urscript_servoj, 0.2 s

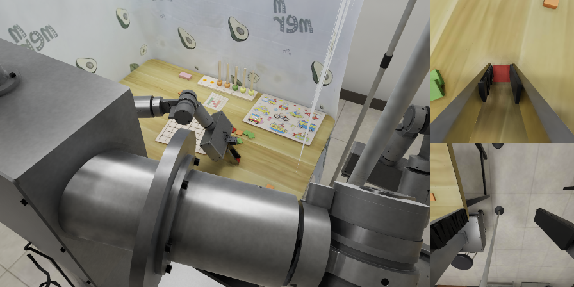R joints 132 -47 -86 -102 38 143 16, 422 -525 160, 4 2 -100, 0 -100 -2, 96. L joints 42 103 -37 -47 -34 61 13, 487 -101 15, 14 -54 -83, -97 -26 0, 23. Camera -205 -416 890, 60 35 -72, 50 -87 -1
servoj([2.2976, -0.8181, -1.4984, -1.7751, 0.6662, 2.4952, 0.2835]) # right
rq_move(0) # right
servoj([0.7401, 1.8017, -0.6385, -0.8211, -0.5928, 1.0673, 0.2241]) # left
rq_move(193) # left

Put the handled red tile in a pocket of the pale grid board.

servoj([0.7385, 1.8013, -0.6382, -0.8250, -0.5934, 1.0717, 0.2218]) # left
rq_move(214) # left
